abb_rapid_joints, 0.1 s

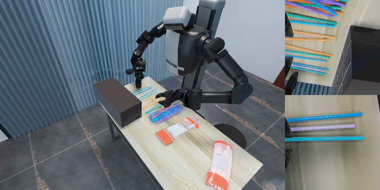R joints 16 -56 15 -123 -110 46 -66, 233 -274 35, 12 -1 -99, -8 -100 0, 18. L joints 9 60 -23 -127 130 31 34, 266 62 149, 19 -72 -67, 18 -65 74, 31. Camera 892 769 997, -43 -63 -65, -83 56 0
T_ROB_R: MoveAbsJ [15.6,-55.8,14.5,-123.1,-110.3,46.2,-66.3], vmax, fine, tool0;
T_ROB_R: g_MoveTo 17.6;
T_ROB_L: MoveAbsJ [9.3,59.7,-22.7,-127.2,129.8,30.5,33.6], vmax, fine, tool0;
T_ROB_L: g_MoveTo 31.2;

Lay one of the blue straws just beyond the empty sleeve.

T_ROB_R: MoveAbsJ [15.7,-55.8,14.8,-123.4,-110.3,45.9,-66.7], vmax, fine, tool0;
T_ROB_R: g_MoveTo 18.8;
T_ROB_L: g_MoveTo 32.4;
